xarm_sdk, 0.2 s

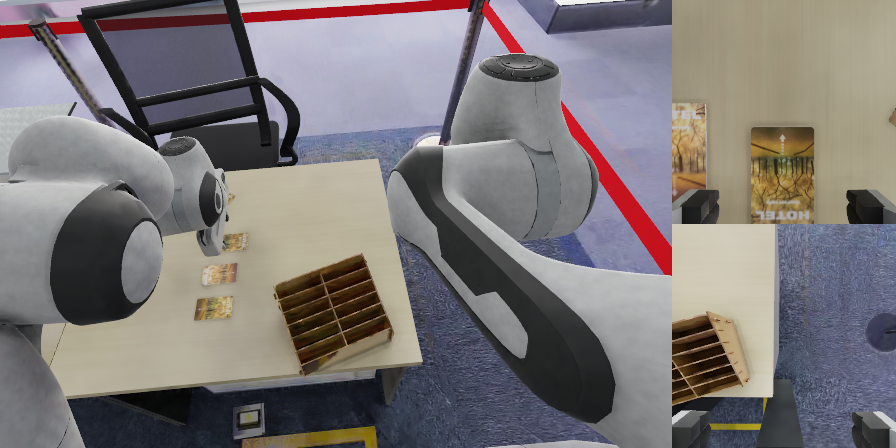R 336 -253 309, 1 -2 -100, 0 -100 2, 78. L 575 206 57, 2 -1 -100, 100 0 2, 70. Camera 34 -61 777, 59 -2 -81, -9 -100 -4
right.set_servo_cartesian([336.5, -253.3, 309.0, 179.1, -0.7, 0.3])
right.set_gripper_position(850)
left.set_servo_cartesian([575.2, 205.6, 57.4, 179.0, 0.4, 89.9])
left.set_gripper_position(762)

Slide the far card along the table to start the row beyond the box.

left.set_servo_cartesian([574.5, 198.1, 60.1, 179.9, 0.4, 89.9])
left.set_gripper_position(786)
